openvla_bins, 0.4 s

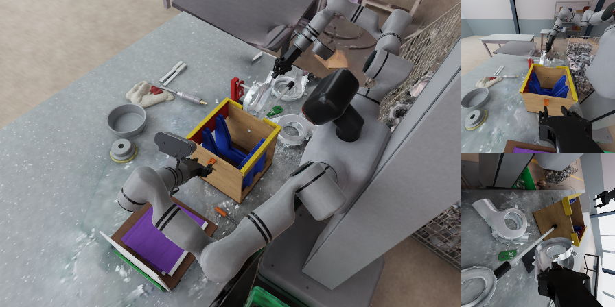R 172 -306 1224, -60 66 45, -67 -11 -73, 3. L -86 32 926, 31 -14 94, 90 37 -25, 44. Camera 1090, 0 -56 -83

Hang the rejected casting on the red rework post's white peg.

109 119 157 110 115 138 0 128 128 128 128 128 128 175
